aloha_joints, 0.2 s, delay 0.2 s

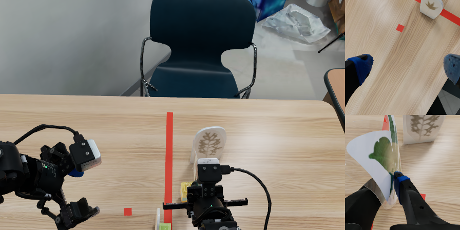R joints -14 6 -22 106 2 -18 -34, 297 -82 144, 80 7 -59, 7 -100 -3, 1. L joints -34 -73 52 114 -63 -24 49, 249 143 207, 24 -44 -86, -89 -46 -1, 83. Camera -31 1 789, 63 -4 -77, -2 -100 3
[-0.585, -1.272, 0.903, 1.996, -1.105, -0.418, 0.861, 0.90, -0.251, 0.108, -0.392, 1.852, 0.036, -0.322, -0.589, 0.01]

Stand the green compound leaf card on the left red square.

[-0.585, -1.272, 0.903, 1.996, -1.105, -0.418, 0.861, 0.91, -0.246, 0.136, -0.411, 1.882, 0.046, -0.350, -0.601, 0.00]
